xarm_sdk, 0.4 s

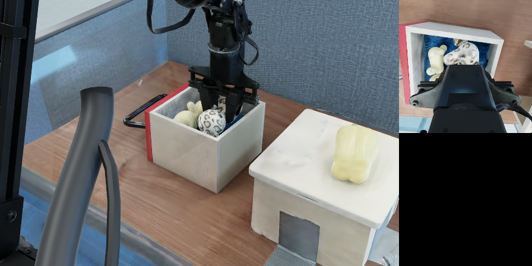R 360 41 85, 2 1 -100, 16 -99 0, 26. Camera -100 -286 449, 64 51 -58, 62 -78 0
arm.set_servo_cartesian([359.9, 40.8, 84.9, -179.8, -1.4, 9.4])
arm.set_gripper_position(392)

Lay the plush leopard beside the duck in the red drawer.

arm.set_servo_cartesian([359.8, 40.8, 82.6, -179.7, -1.1, 9.0])
arm.set_gripper_position(578)
